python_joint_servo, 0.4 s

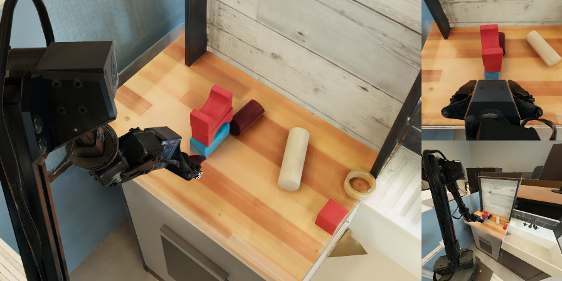R joints 41 23 49 53 -33 -17, 281 144 48, 71 1 -70, 0 -100 -1, 49. Camera 9 -132 657, 43 35 -83, 64 -77 0
arm.servo_j([0.717, 0.404, 0.854, 0.930, -0.580, -0.289])
arm.gripper.move(0.049)

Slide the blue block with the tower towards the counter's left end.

arm.servo_j([0.695, 0.438, 0.837, 0.880, -0.596, -0.245])
arm.gripper.move(0.048)
